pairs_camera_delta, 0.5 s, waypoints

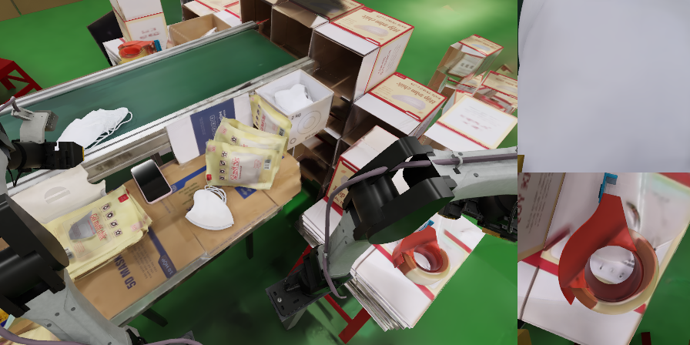R 440 101 591, 9 41 91, 89 38 -26, 70. L -486 -49 701, 9 -12 99, 100 2 -9, 68. Camera 726, 1 -60 -80

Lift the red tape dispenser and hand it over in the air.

R: rotation rx=-0.1 ry=+0.0 rz=-0.1 grip=+1 | L: position x=+7 y=-12 z=-42 rotation rx=+3.1 ry=-2.4 rz=+1.8 grip=-41
